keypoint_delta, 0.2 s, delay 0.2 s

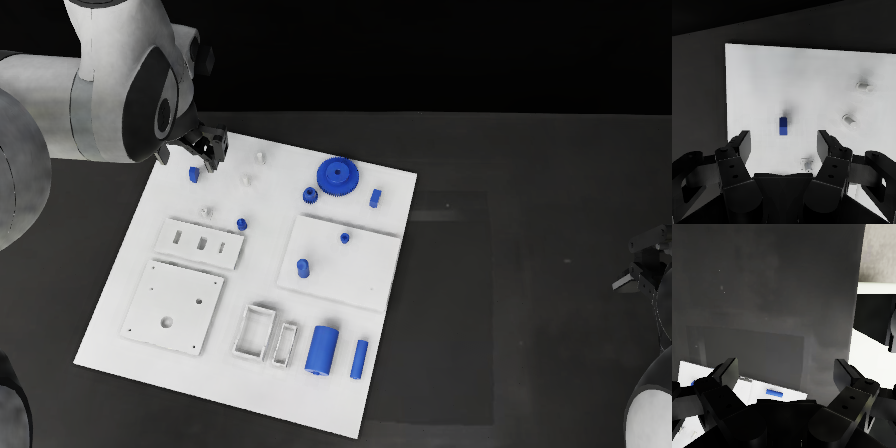R 249 506 103, 0 100 3, 1 3 -100, 85. L -207 756 408, 1 100 0, 98 -1 -18, 60. Camera 822, 0 93 38, 100 0 0

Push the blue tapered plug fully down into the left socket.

L499499500504500500495500502
